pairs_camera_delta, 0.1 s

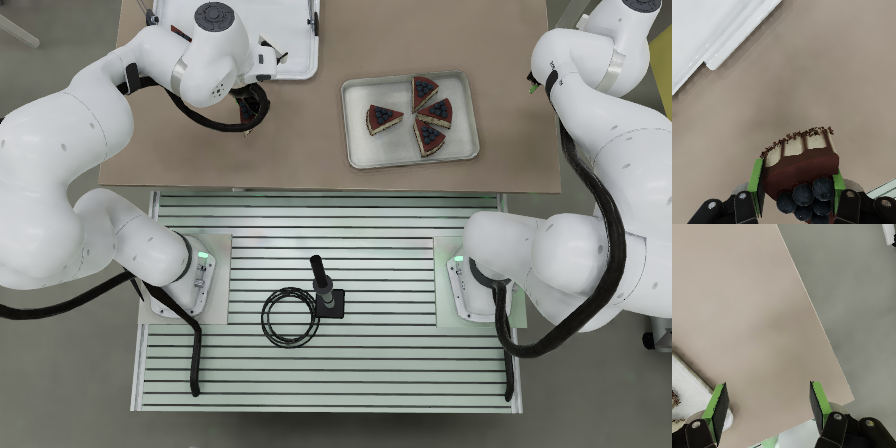R 500 -302 1092, 1 21 98, 88 47 -10, 74. L -211 -286 1136, 0 21 98, 79 60 -13, 58. Camera 1148, 0 -21 -98

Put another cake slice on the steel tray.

R: grip=-1 | L: position x=+28 y=-8 z=-3 rotation rx=+0.1 ry=-0.9 rz=-4.0 grip=-1
